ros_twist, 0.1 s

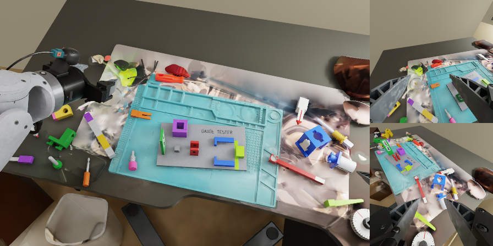R 374 -336 162, 49 47 -74, 74 -68 6, 49. L 452 290 266, 76 -22 -60, -30 -95 -2, 83. Camera 83 40 790, 47 7 -88, 16 -99 0

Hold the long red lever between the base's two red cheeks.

right_twist: {linear: {x: 0.024, y: 0.061, z: -0.107}, angular: {x: -0.14, y: 0.12, z: 0.39}}
right_gripper: {position: 0.048}
left_twist: {linear: {x: 0.000, y: 0.000, z: 0.000}, angular: {x: 0.00, y: 0.00, z: 0.00}}
left_gripper: {position: 0.083}
